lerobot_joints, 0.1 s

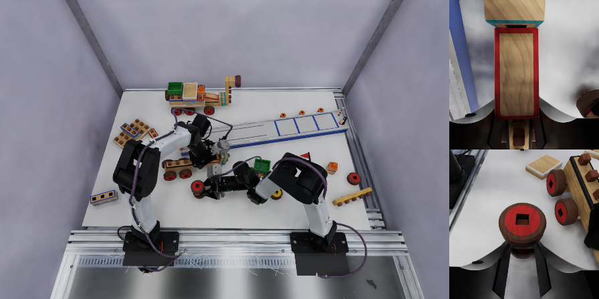R joints 54 118 41 62 -36 -10, 189 123 50, -2 98 -18, 100 2 3, 31. L joints -26 108 73 -46 12 48, 313 139 33, 6 -27 -96, -96 -27 2, 31. Camera -173 15 960, 51 2 -86, 1 -100 -2
{"right_j1.pos": 54.1, "right_j2.pos": 117.7, "right_j3.pos": 41.0, "right_j4.pos": 62.3, "right_j5.pos": -35.6, "right_j6.pos": -10.3, "right_grip.pos": 37, "left_j1.pos": -26.3, "left_j2.pos": 107.6, "left_j3.pos": 72.7, "left_j4.pos": -45.8, "left_j5.pos": 11.9, "left_j6.pos": 47.6, "left_grip.pos": 37}

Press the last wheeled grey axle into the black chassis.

{"right_j1.pos": 53.9, "right_j2.pos": 117.9, "right_j3.pos": 41.0, "right_j4.pos": 62.3, "right_j5.pos": -35.5, "right_j6.pos": -10.4, "right_grip.pos": 0, "left_j1.pos": -26.3, "left_j2.pos": 107.6, "left_j3.pos": 72.7, "left_j4.pos": -45.8, "left_j5.pos": 11.9, "left_j6.pos": 47.6, "left_grip.pos": 52}
